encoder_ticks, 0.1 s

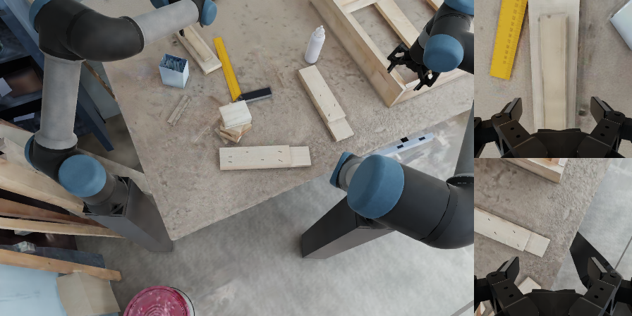R joints -204 -117 116 -89 -90 17, 325 -472 318, 0 1 -100, -66 -75 0, 85. L joints -210 -51 75 -114 -90 114, 694 234 97, -1 0 -100, -60 80 1, 85. Camera -309 20 1135, 39 0 -92, 5 -100 2
-269,713,3371,1040,1025,2244,85,-336,1473,2907,748,1023,3341,85

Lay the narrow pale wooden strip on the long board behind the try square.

-269,713,3371,1040,1025,2244,85,-336,1468,2906,749,1023,3341,85
